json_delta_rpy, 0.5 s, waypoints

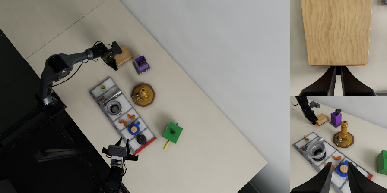R 211 -135 258, 63 52 -57, 63 -78 0, 25. L 424 304 24, 14 -1 -99, -6 -100 0, 8. Camera 278 -204 1387, 12 16 -98, 79 -61 0

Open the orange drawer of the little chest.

{"right": {"position": {"x": 0.3, "y": 0.0, "z": 0.0}, "rotation": {"roll": -0.1, "pitch": -0.1, "yaw": 0.0}, "grip": 0.26}, "left": {"position": {"x": -38.7, "y": 2.7, "z": -1.1}, "rotation": {"roll": -0.1, "pitch": -0.1, "yaw": 0.0}, "grip": 0.03}}
